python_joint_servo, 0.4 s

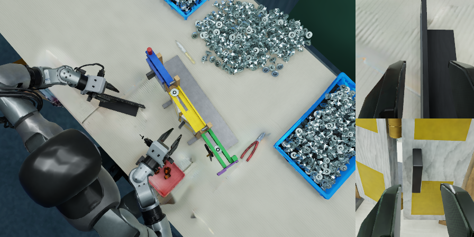R joints -19 -35 52 -42 32 18 -59, 262 -58 121, 97 13 -20, 14 -99 1, 27. L joints -41 105 -82 -13 -61 -28 -28, 207 181 69, 39 -70 -60, -87 -49 0, 30. Camera 201 -133 1013, 11 12 -99, 72 -69 0
right.servo_j([-0.325, -0.612, 0.915, -0.725, 0.554, 0.318, -1.036])
right.gripper.move(0.027)
left.servo_j([-0.708, 1.830, -1.428, -0.230, -1.069, -0.487, -0.494])
left.gripper.move(0.030)

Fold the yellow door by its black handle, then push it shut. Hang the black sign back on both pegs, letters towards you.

right.servo_j([-0.324, -0.613, 0.915, -0.727, 0.554, 0.318, -1.036])
right.gripper.move(0.026)
left.servo_j([-0.702, 1.834, -1.429, -0.222, -1.070, -0.486, -0.495])
